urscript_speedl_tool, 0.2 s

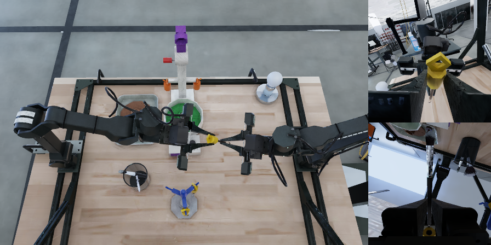R 120 781 293, -95 26 19, -9 33 -94, 6. L 70 708 274, 99 11 -8, -11 33 -94, 21. Camera 1020, -1 91 42, 100 1 0

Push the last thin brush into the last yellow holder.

speedl(in_tool([-0.023, -0.002, -0.001, 0.00, 0.00, 0.00]), a=5) # right
rq_move(255) # right
speedl(in_tool([0.000, 0.006, -0.001, -0.02, 0.00, 0.01]), a=5) # left
rq_move(255) # left
